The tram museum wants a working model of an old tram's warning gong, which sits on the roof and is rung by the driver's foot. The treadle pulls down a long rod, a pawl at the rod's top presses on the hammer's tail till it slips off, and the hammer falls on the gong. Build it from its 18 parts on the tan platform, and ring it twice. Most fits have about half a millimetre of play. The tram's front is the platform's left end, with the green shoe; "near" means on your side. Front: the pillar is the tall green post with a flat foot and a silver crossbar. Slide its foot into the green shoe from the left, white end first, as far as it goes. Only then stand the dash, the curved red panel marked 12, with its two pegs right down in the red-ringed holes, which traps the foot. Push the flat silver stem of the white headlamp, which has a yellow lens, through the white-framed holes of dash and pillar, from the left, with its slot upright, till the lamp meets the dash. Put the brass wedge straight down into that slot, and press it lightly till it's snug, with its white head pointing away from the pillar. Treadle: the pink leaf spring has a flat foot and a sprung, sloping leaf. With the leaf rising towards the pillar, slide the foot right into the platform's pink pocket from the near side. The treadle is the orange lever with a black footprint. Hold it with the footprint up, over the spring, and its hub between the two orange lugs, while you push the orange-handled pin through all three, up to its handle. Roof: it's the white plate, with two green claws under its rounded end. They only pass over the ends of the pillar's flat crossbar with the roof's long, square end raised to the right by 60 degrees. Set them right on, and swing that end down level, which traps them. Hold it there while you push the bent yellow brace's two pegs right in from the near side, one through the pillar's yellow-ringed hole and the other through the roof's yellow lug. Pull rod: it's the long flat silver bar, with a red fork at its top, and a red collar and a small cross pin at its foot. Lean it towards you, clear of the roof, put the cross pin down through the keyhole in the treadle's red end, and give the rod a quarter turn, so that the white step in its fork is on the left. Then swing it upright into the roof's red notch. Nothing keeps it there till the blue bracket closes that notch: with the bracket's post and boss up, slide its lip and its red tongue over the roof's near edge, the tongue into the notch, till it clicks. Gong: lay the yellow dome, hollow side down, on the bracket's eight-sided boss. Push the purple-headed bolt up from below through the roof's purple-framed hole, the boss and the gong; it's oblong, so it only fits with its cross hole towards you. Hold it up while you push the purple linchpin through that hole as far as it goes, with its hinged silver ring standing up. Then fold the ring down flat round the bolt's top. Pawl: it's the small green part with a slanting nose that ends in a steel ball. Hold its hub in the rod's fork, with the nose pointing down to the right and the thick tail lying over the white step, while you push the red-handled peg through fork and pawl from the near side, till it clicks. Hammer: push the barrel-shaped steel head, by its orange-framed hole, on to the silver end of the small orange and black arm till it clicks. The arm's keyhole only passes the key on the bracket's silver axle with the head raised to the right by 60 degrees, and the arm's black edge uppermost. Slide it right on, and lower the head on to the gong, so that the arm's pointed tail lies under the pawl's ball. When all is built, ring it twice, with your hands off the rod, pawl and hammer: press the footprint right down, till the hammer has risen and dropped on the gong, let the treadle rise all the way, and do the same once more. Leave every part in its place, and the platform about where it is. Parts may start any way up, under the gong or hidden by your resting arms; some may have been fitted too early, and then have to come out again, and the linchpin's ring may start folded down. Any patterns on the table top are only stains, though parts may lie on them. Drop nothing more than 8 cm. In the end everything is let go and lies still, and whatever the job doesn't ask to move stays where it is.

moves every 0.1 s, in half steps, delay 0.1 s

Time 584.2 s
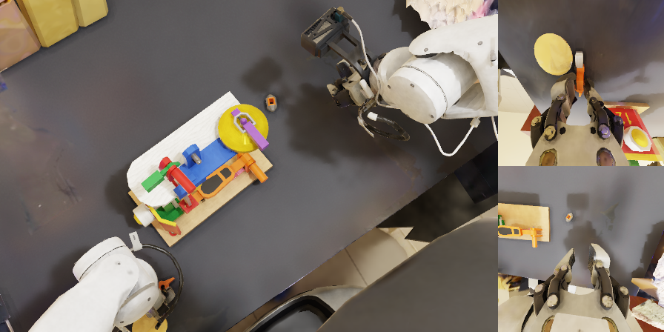C575 R536709340464587535572502569025e617602303 L458748257502600497434504575013e423648196

L501442506
L501440506
L499462504
L501484506
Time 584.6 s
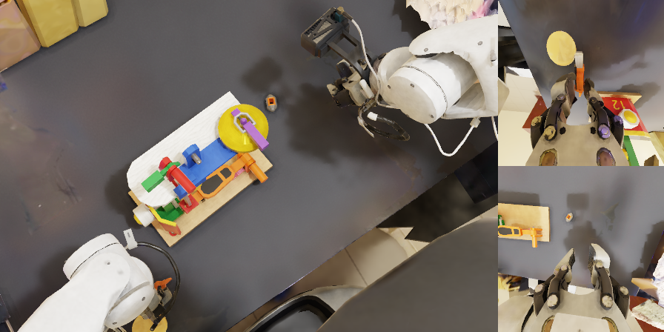C575 R536709340464587535572502569025e617602303 L458738257502600498434503575013e421645195

L502496501
hold
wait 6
R484520505492512494514 L499476512508514506490
R466540512483522490514 L500450523516526512490
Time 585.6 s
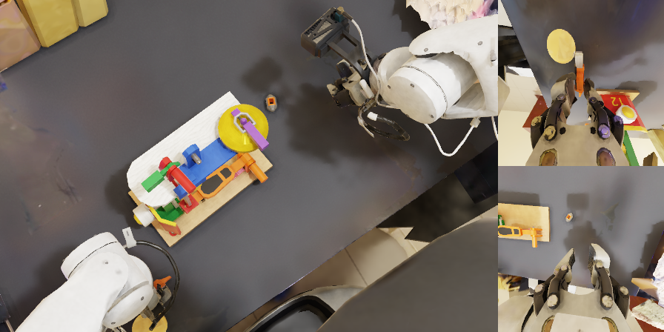C575 R536710340467588534575502566030e613603305 L458736258501600499437501577013e421643194

R455550514478524489509 L502438527519532514490
R458554513478526489500 L502438527519532514490
R458554513478526489500 L500438527519532514490
R458552513478524489500 L500438527519530514490
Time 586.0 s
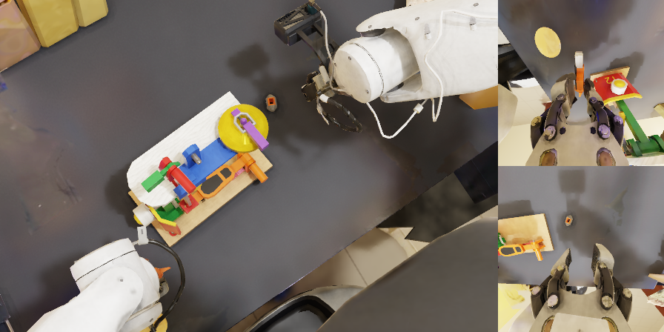C575 R527720343480595525586505551039e598609311 L458724263492599514457484589013e420638192

R458552516478524489500 L502438527520530513490
R458552516480526487500 L504438528520532513490
R458552516480526487500 L502438527519532514490
R456552515478526489500 L502438527519530514490e496470482
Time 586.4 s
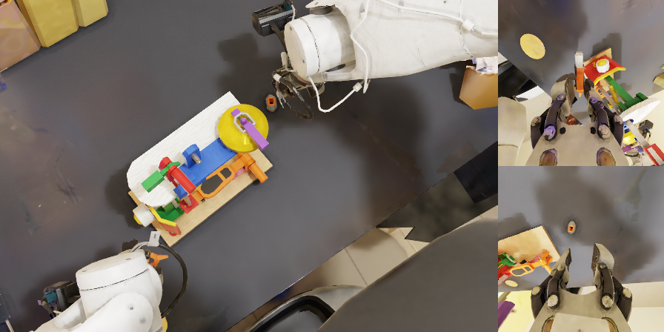C575 R520729346490599514593505535039e583617314 L458713268487595528477470592013e419634190

R458552516478526489500 L502438527520530513490
R458552516478526489500 L502440524519532514490
R474534511489516494500 L503442522519530514490
R491514506500506497500 L503442522520530513490
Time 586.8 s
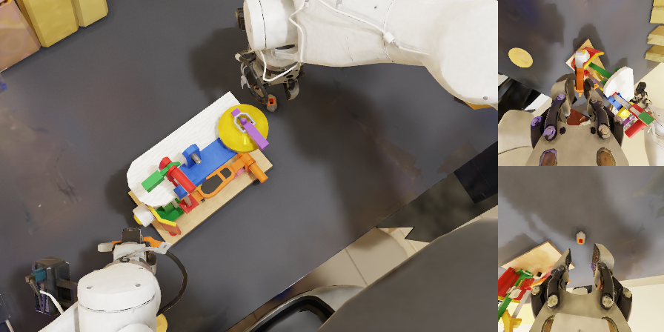C575 R511739349499600500598501518039e567629313 L459699275486588546505454589013e418629185

L504444521518530513490
L504448518518530513490
L508450516519530514490
L506456512519530514490
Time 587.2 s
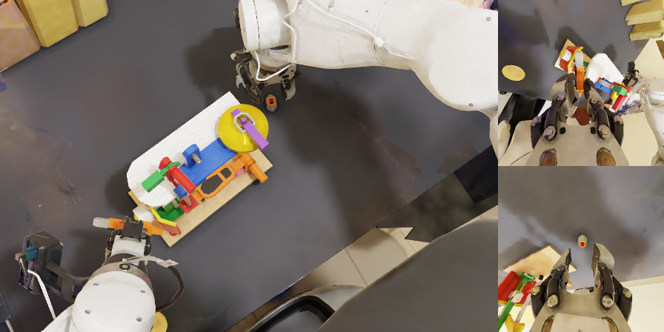C575 R511739349499600500599501517039e565631312 L460688279489579561529444578013e418626178

L512458511518532513490e502478464
L510462507518530513490e503476462
L508462506519530514490
L509466504518528513490
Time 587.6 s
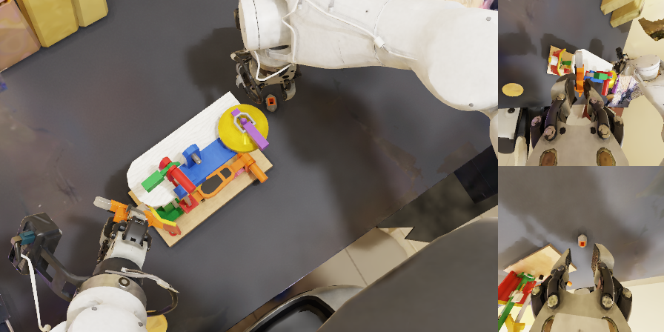C575 R511739349499600500599501517039e565631312 L462679281497568573551438560013e418624171

L511466506516528512490
L511466506518530513490
L508466506518530513490
L509468504518530513490
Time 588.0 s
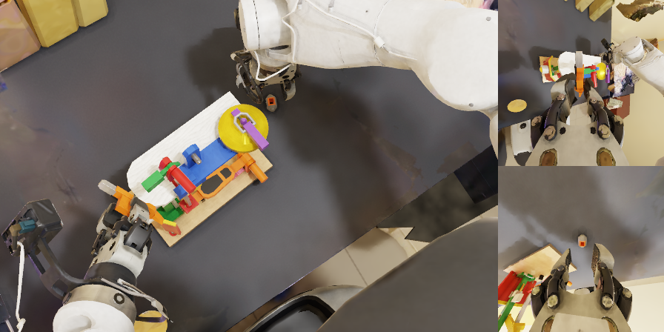C575 R511739349499600500599501517039e565631312 L465671283509558581568437537013e419623164

L508468506518528513490
L508470503516528515490
L508470503516528515490
L508472503518528513490
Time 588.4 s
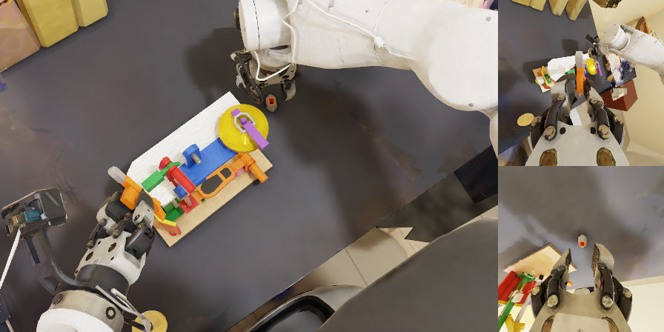C575 R511739349499600500599501517039e565631312 L468663284522548585580442512013e420623159

L509476502518528513490
Re492492497 L508478499518528513490
Re492492497 L510480497518530513490
R499498504 L511482496516528515490
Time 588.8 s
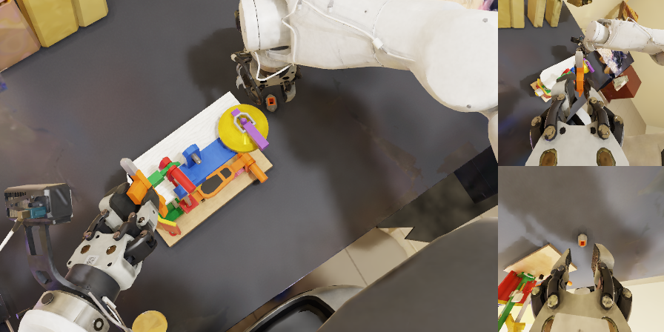C575 R511739349500600500599500517039e564631312 L472657284537539585586450485013e421623156

L511484496516528515490
L514484495518530513490
L512488494518528513490
L516492492516528515490
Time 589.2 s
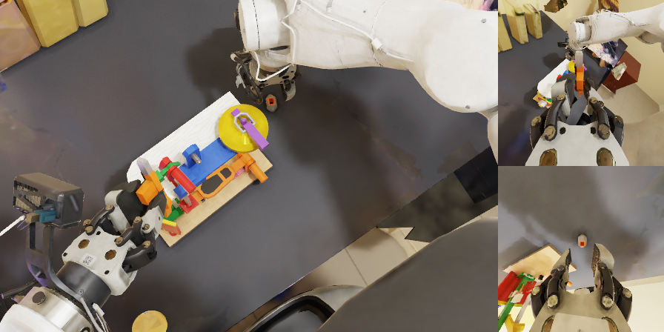C575 R511739349500600500599500517039e564630312 L475653282551532580584463461013e421624156

L518492493516530515490
L518490493518530513490
L515488494518528513490
L515488494518528513490
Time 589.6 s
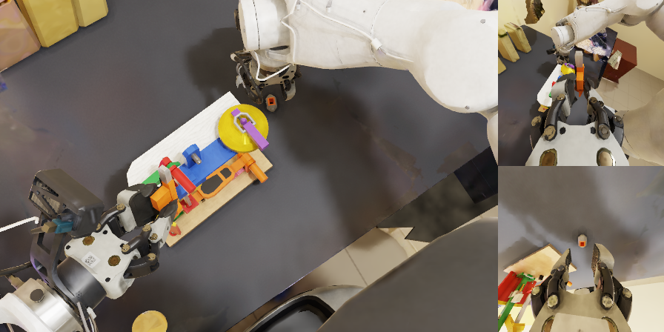C575 R511739349499600500599501517039e564630312 L480651280565528571576478439013e421623158

L508492499511516508490
L508494499510514507490
L511494496510520510490
L510494497510518510490
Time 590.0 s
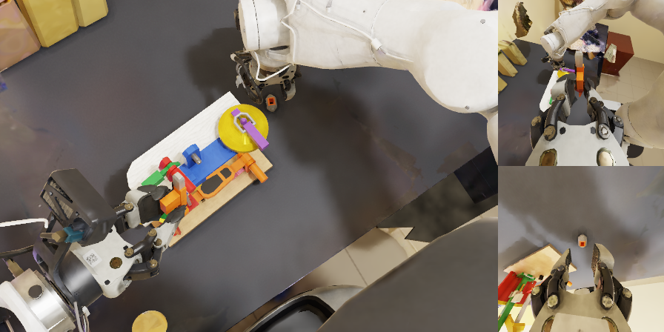C575 R511739349499600500599501517039e564630312 L482649278573527563567489427013e420623161

L504496501506508505490
L506496499505510504490
L508496496508514506490
L510494497510516507490
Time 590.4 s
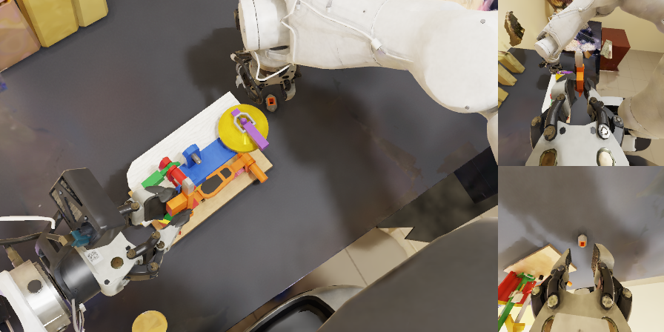C575 R511739349499600500599501517039e564630312 L484647278577526559562495422013e420622163

L510496497510514507490
L504498501505508504490
hold
hold
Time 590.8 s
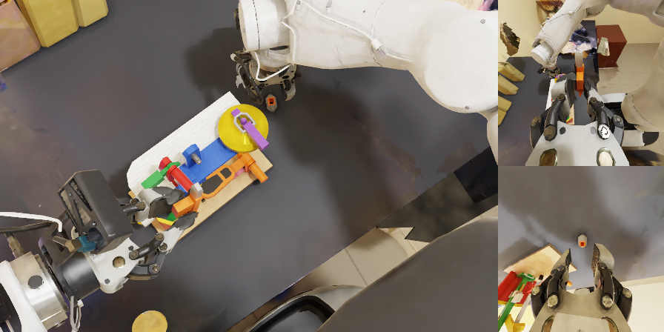C575 R511739349499600500599501517039e564630312 L485646277580526554556501417013e419622166

hold
hold
R502506501500500500494
R502512501500500500494
R502514497
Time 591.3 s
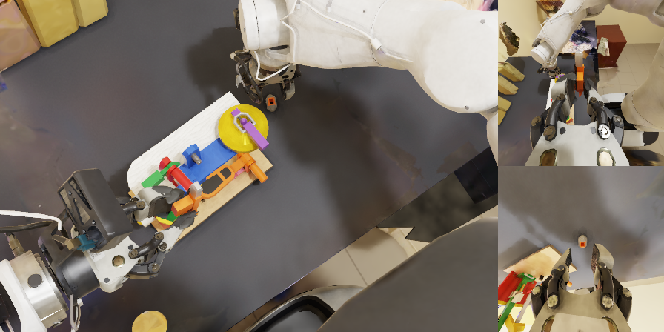C575 R511740350499600500599501517034e564631312 L485646277580526554555501417013e419622166

R502516497
R501516498
R502516497
R502516497498502499500
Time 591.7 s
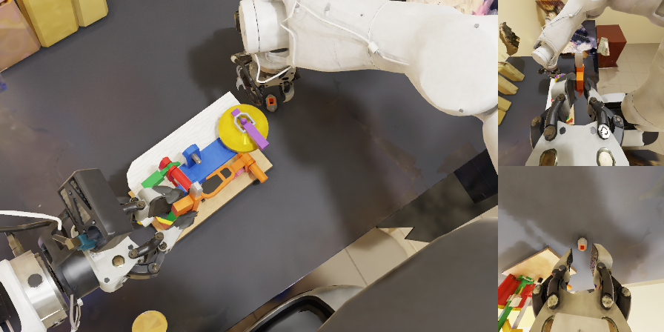C575 R511742349499600500599501517034e563633312 L485647277580526554555501417013e419622166

R501516498
R502516497
R502516497
R502516497
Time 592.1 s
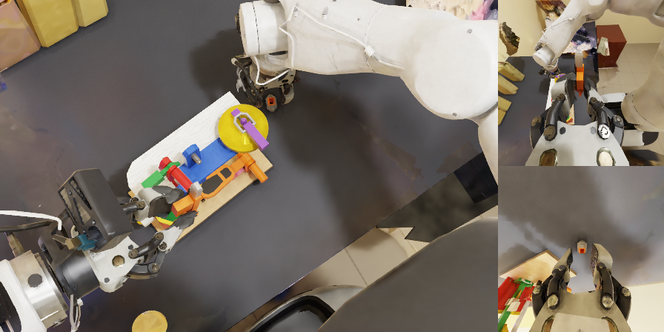C575 R511745350499600500599501516034e562635311 L485647277580526554555501417013e419622166

R502514497
R501516496
R500516497
R500516497
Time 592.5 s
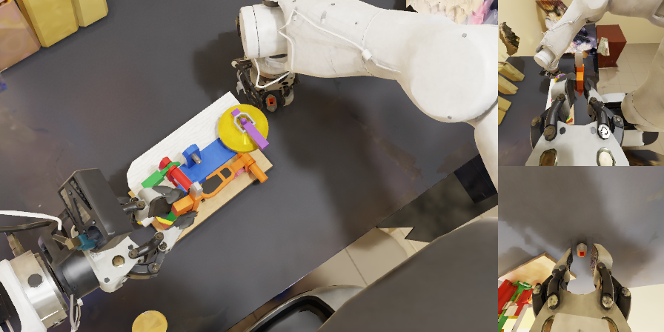C575 R511747349499600500599501516034e562637311 L485647277580526554555501417013e419622166

R501516498
R502516497
R502516497
R502510497
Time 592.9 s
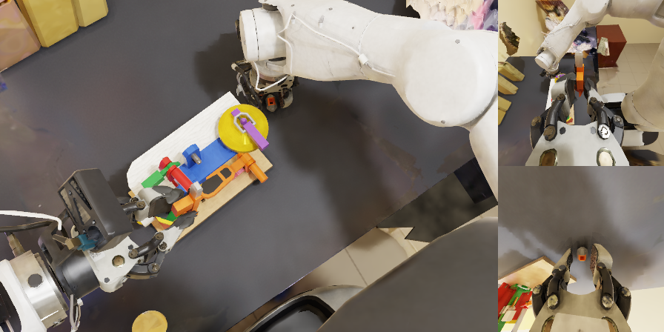C575 R511750350499600500599501516034e561639311 L485647277580526554555501417013e419622166

R502504497
R502502497
R502502497
hold
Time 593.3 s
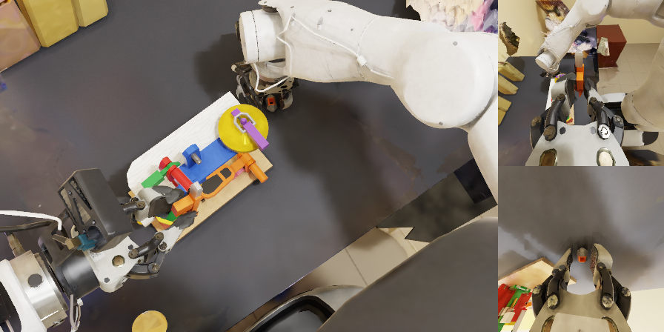C575 R511750349499600500599501516034e561639311 L485647277580526554555501417013e419622166

hold
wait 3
R500500500500502500467
R500500500500502500467
R500500500499500502480
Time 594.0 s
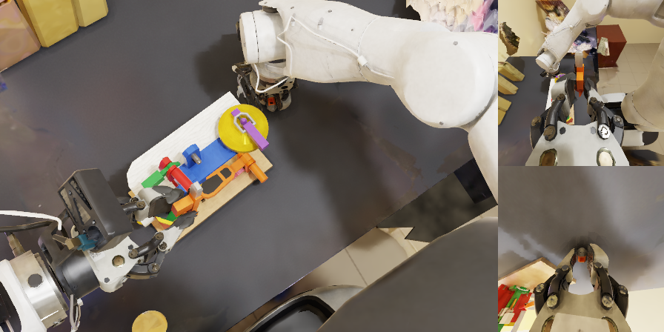C575 R511750349500600500599500515020e561639311 L485647277580526554555501417013e419622166

R500500500500500500481
R500500500500500500481
R498500499500500500481
R498478499
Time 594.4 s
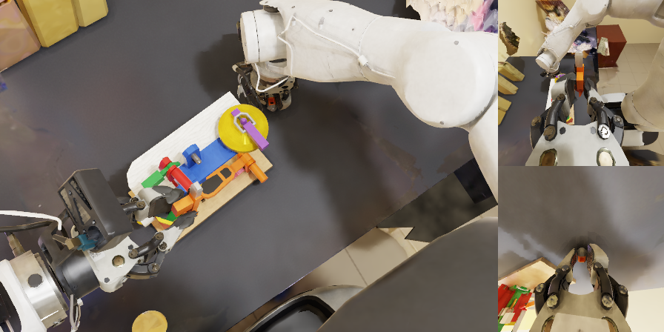C575 R511750349500600500599500515020e562638311 L485647277580526554555501417013e419622166

R498456499
R498440506
R499438504
R499462502
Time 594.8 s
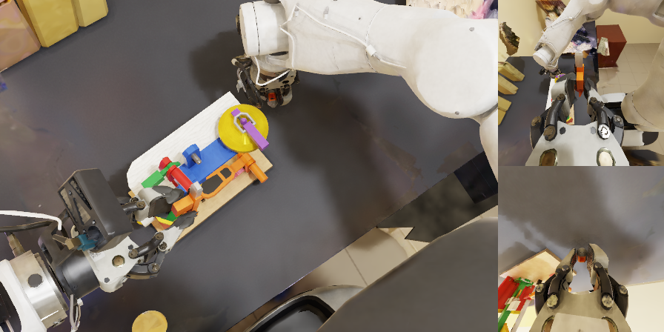C575 R511741349500600499599500515020e563633312 L485647277580526554555501417013e419622166

R498486503
hold
hold
hold
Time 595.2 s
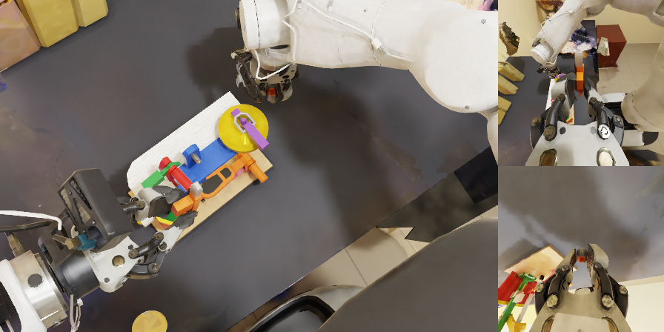C575 R511739349499600500599501515020e565629312 L485647277580526554555501417013e419622168

hold
R506472489497500500490 L511520518
R508444479494498501490 L524538535
R507424480495496504490 L530550540
R504448488 L518534526
R505450486496498502490 L520534527
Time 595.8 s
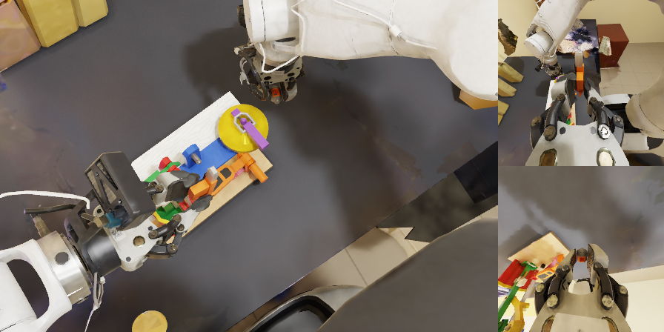C575 R512728345498600496598502517020e569621312 L490654284580526553555501417013e418623176

R508440479493498502490 L524542538500502500490
R509426482495498504490 L532552541
R506450489 L517534528
R506450489496498502490 L506514509
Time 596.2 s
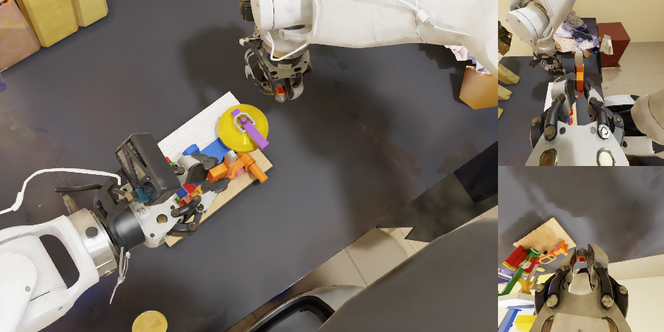C575 R514717341497600492598505518020e574613311 L494662291581526552554500416013e418625184

R508440479493496502490
R509426482495496504490
R507450488
R506450489499498502490e509462484
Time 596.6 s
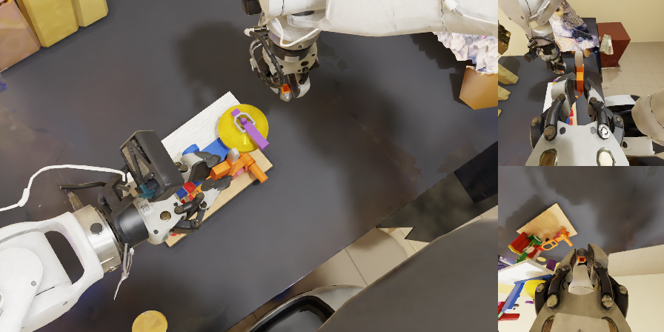C575 R515706337496599488598507520020e577606309 L494662291581526553554501416013e418625185

R508440479494498501490e512456481
R506426479495496504490
R504452488
R503452490499498502490
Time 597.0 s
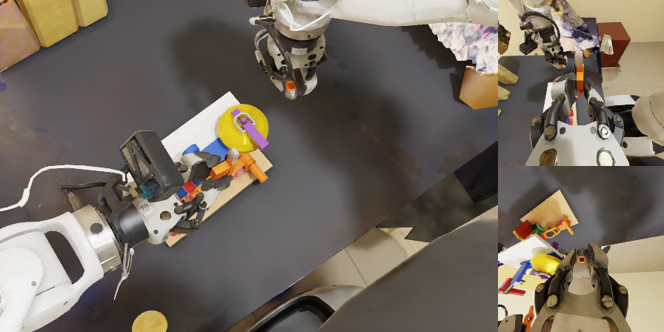C575 R516695333494599484597509522020e580599306 L494662291581526553555501416013e418625185

R502440481496496502490
R497426480496496505490
R497452488
R493452490500496503490
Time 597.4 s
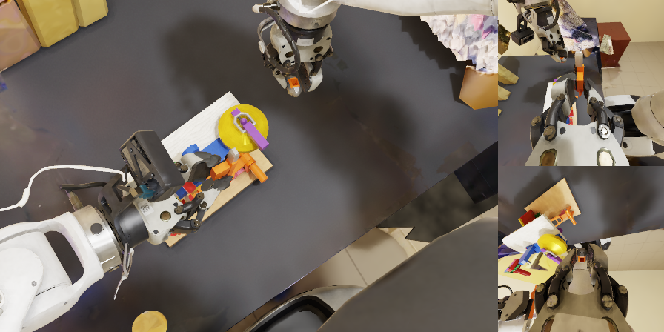C575 R516684329493598481596511524020e582593303 L494662291581526553555501416013e418625185

R490440483498496503490e499466474
R484426481501494506490e498462469
R492450491
R489454484502496504490
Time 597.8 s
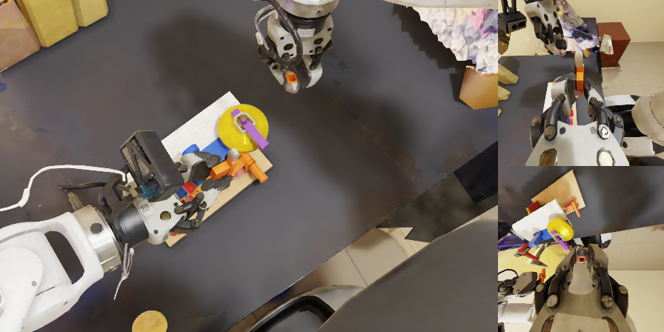C575 R514673325492598480595514527020e583588299 L494662291581526553555501416013e418625185

R485444474499492504490
R478432469500492507490
R486458485502496507490
R482464477504494505490
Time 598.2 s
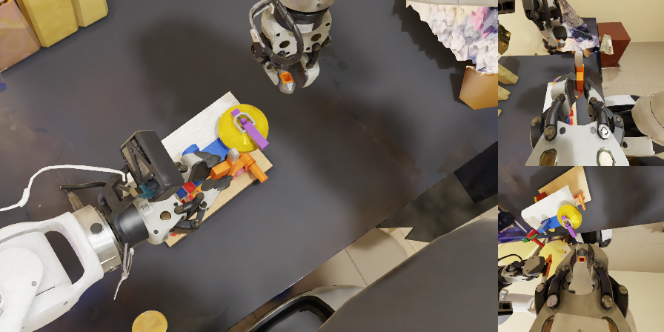C575 R511663321489597479594517531020e583584295 L494662291581526553555501416013e418625185

R477460460502490507490e500472470
R470450450506486509490e499468464
R473458450508486509490
R470464443507486510490
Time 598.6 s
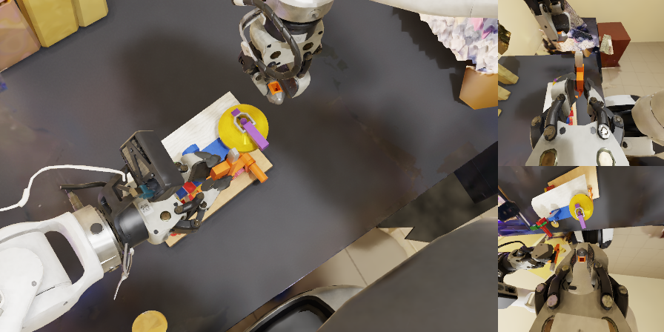C575 R506655312485597481590521538020e584580290 L494662291581526553555501416013e418625185

R470470443506486509490
R479478462505490506490
R482482467505492506490
R484482468504492505490
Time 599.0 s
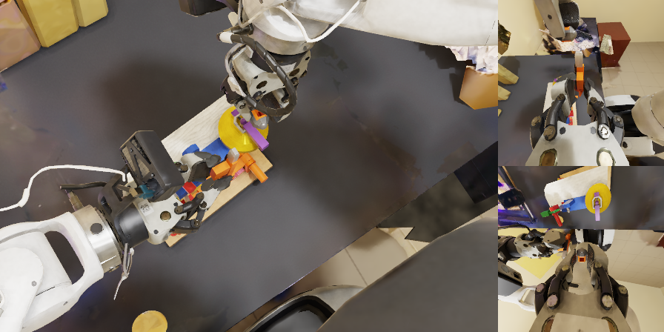C575 R501651303482597483586524546020e585577287 L494662291581526553555501416013e418625185

R486482469504492505490
R487486478502494504490
R489488482503496502490e496488482
R492490484503496502490e496488482
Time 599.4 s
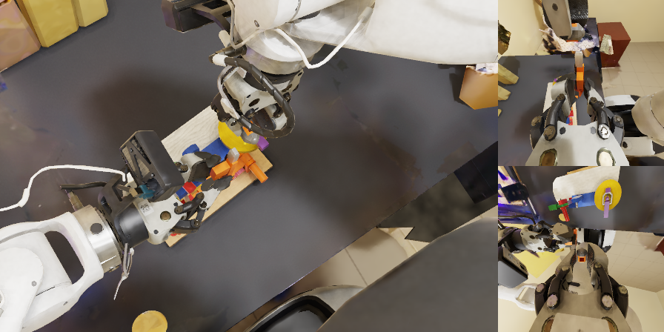C575 R498648298480597484583526550020e585575285 L494662291581526553555501416013e418625185

R494492488
R494494491502498501490
R494494488502496504490
R494492488
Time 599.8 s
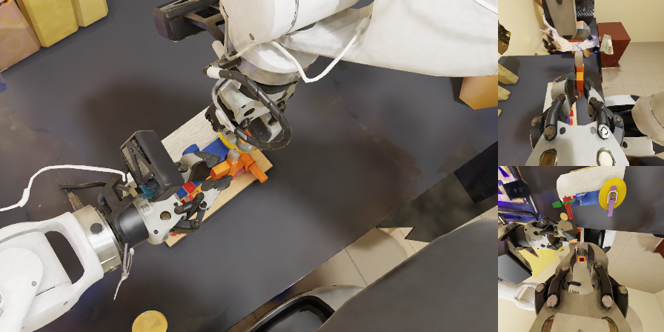C575 R497647295479597485581526552020e585574283 L494662291581526553555501416013e418625185

R496494492
R498496496
hold
hold
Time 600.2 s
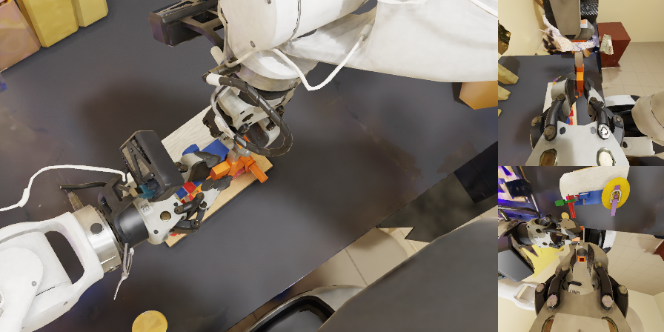C575 R497646294478596485581527552020e585574282 L494662291581526553555501416013e418625185

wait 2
R498504499
R496510499
R497512498501498498490
R498514499
R498514499
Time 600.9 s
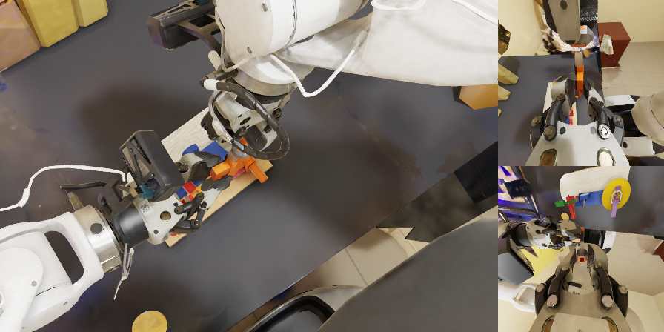C575 R496648294478597485581526553020e584574282 L494662291581526553555501416013e418625185

R498510499
R497510498
R497512498
R498514496
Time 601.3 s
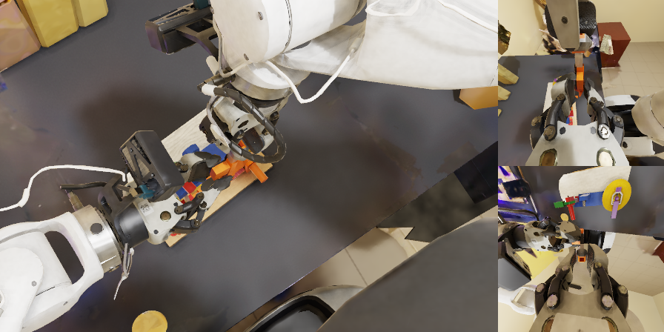C575 R496650294478597486581526553020e584574283 L494662291581526553555501416013e418625185

R498514496
R498510499
R500504500
hold
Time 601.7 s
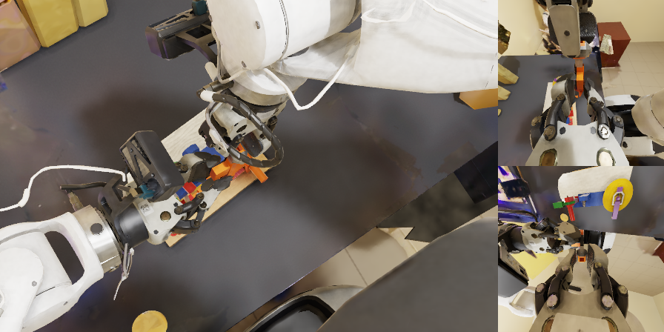C575 R495651294479597486581526553020e583575283 L494662291581526553555501416013e418625185

hold
R498508499
R497514498
R498516496
R498516496
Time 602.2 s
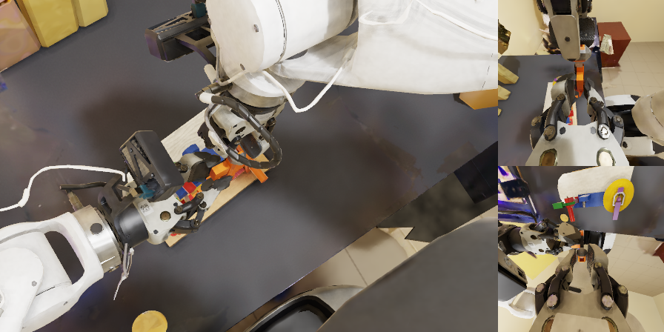C575 R495653294478597486581526553020e583575284 L494662291581526553555501416013e418625185

R497516498
R497516498
R498512496
R498514496 L503496500
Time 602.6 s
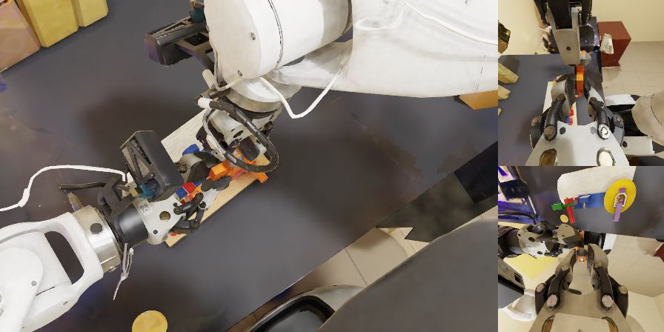C575 R494655293478597486581526553020e582576285 L494663291581527553555500416013e418626185

R498518496 L503494500
R499516494 L504492501
R501512496 L506488499
R501510496 L507486500
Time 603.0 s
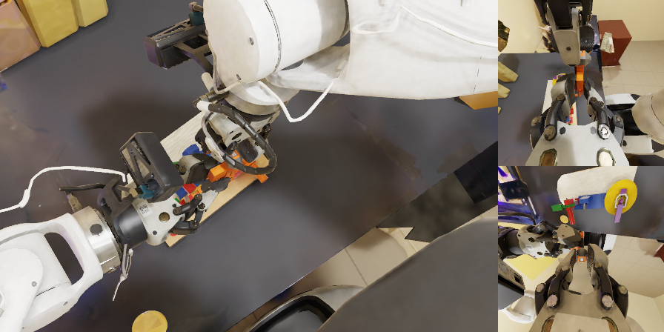C575 R494656293478596486581526553020e582576285 L493664291580528553555500417013e418626185

R501508496 L507486500
R501508496 L507486500
R501508496 L507486500
R501508496 L507486500
R501508496 L507486500
R502506497 L507486500
R505502496 L507486500
R507498498 L506486502
R507494500 L504486501
R506498499 L503490502
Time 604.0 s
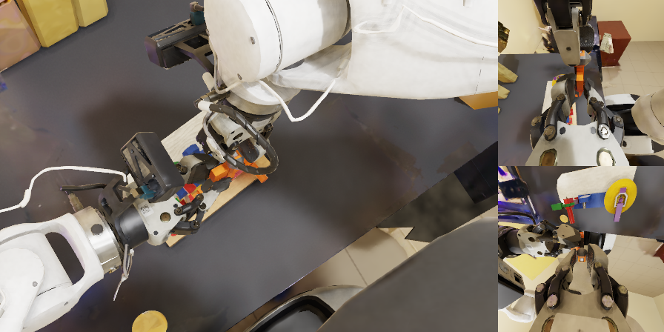C575 R495655293478597486581526553020e583576285 L494663291581527553555500416013e418626185

R503502500 L502494501
R503504500
R503506500
R503506500
R503506500
R503506500
R503506500
R503506500
R503506500
R503506500 L500498500500500500514
R503506500 L500498500500500500510
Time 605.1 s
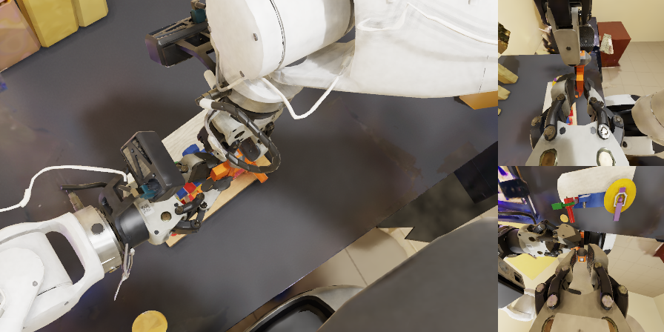C575 R495654293478596486580526553020e583576284 L494662291581526553555500416015e418625185

R503506500 L500502500500500500508
L494518498
L494518498
L496516499
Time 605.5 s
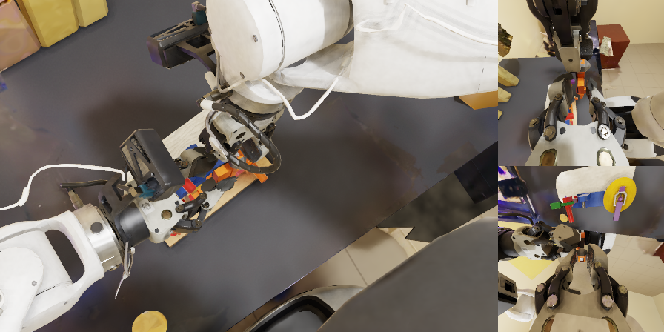C575 R495655293479597485581526553020e583576285 L495660291581525553554501416022e418625184

L481506488
L469496482
L464492481
L481496488
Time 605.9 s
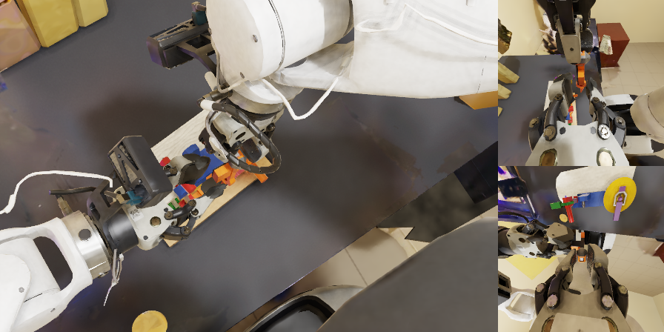C575 R495655293479597485581526553020e583576285 L491660289581526553554500416022e418625182

L484496491
L484496488
L481496488
L484498491
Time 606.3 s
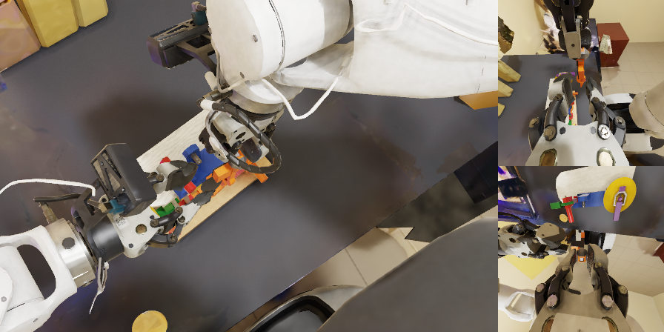C575 R495655293479597485581526553020e583576285 L487659286581526553555500416022e418625178

L486498492
L486498492
L486498492
L489498494
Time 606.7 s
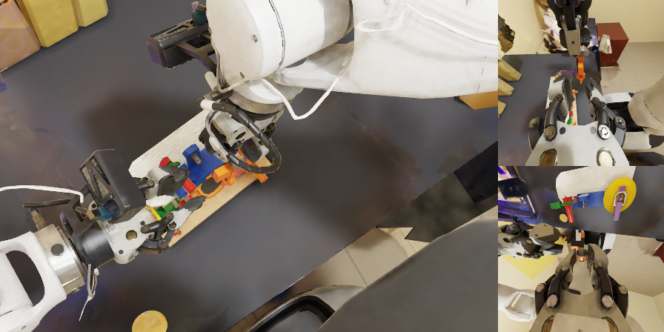C575 R495655293479597485581526553020e583576285 L485659285581526553554500416022e418625176

L494500498
hold
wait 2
R499504502504486505490 L472520497489486504500
R496510505507472510490 L449540494481474508500
